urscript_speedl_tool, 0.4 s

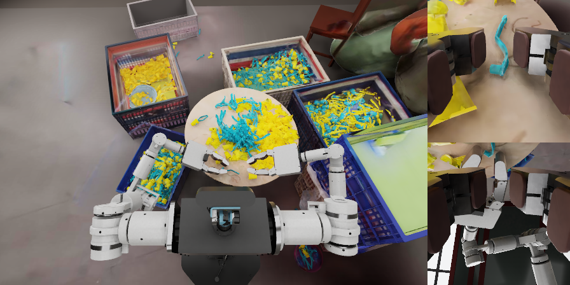R 191 1222 476, -84 54 4, -1 7 -100, 34. L 62 1331 506, 88 43 -21, -24 1 -97, 40. Camera 1354, -1 89 46, 100 1 0

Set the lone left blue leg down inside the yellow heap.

speedl(in_tool([0.000, 0.000, 0.000, 0.00, 0.00, 0.00]), a=5) # right
rq_move(171) # right
speedl(in_tool([-0.005, 0.000, 0.002, 0.00, 0.00, 0.00]), a=5) # left
rq_move(151) # left
